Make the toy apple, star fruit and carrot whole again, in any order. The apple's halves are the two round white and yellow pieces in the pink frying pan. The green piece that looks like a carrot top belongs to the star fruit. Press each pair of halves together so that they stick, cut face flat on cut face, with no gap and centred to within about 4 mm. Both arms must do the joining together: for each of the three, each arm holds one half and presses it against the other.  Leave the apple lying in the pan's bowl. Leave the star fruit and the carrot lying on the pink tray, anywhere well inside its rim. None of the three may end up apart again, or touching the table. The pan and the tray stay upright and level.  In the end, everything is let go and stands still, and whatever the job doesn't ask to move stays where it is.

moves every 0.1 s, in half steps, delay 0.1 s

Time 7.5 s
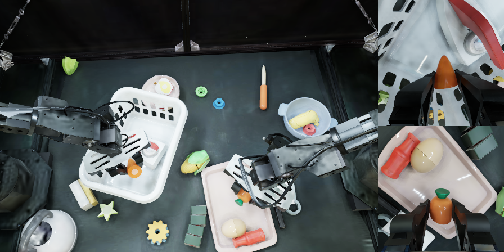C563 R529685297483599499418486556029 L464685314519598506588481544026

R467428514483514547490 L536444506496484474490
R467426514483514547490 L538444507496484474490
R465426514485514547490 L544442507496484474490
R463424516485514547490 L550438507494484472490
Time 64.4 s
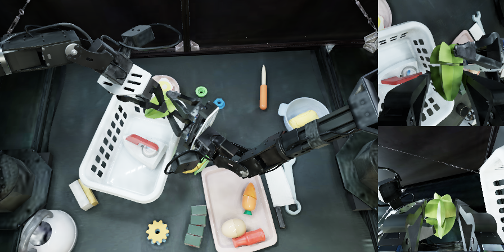C563 R484647342422486561474596489041 L481647335556583499572451451041

R483484453502488504490 L500494524
R483484449502488504490 L498492528
R482484445502488504490 L496492530
R480486440504486502490 L496492534
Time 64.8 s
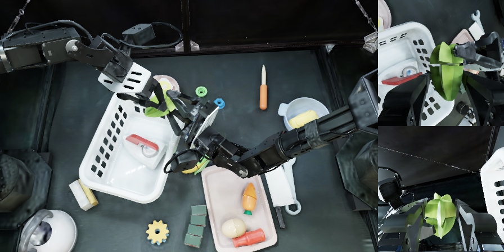C563 R484647342423486562473596489041 L481647335556582497571450450041

R480486437504486502490 L494494536
R479486432504484502490 L493494538502494498490
R477486428502484502490 L491492539502494498490
R475486424502482502490 L491492543504494498490
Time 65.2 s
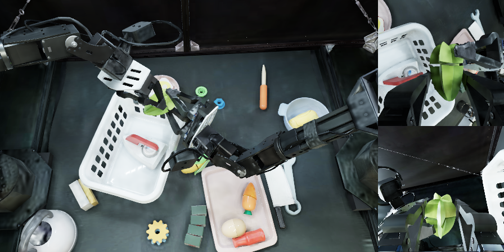C563 R484646343424486563473596490041 L481646336556582496570450449041

R475488422502482502490 L491492545504492498490
R474488418504482502490 L489492545504492498490
R474486414504480502490 L485488549502492498490
R474488410504478500490 L481486549504492498490
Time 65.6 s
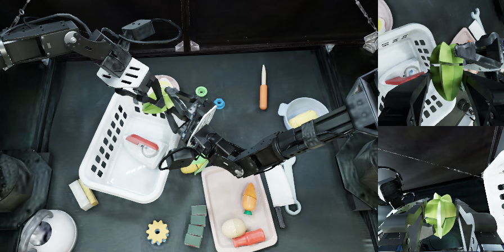C563 R483646343425485565472596490041 L480646337556583495569450448041

R472488406502478500490 L478486551504490498490
R470488404502478500490 L474486552504490498490
R470488404502478502490 L472480552504490496490
R467490401502478500490 L472478552506490496490
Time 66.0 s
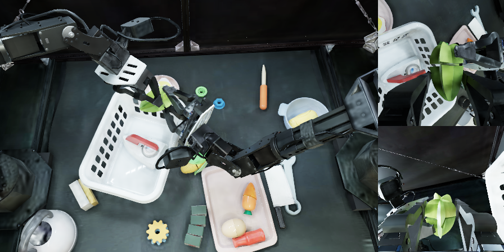C563 R482645344426485565472596490041 L479645337556583492568449447041

R471492402502478500490 L476482553506488496490
R474494404502476500490 L478486553506488496490
R479496402504476500490 L482488551506488496490
R479496402504476500490 L482488551506486496490
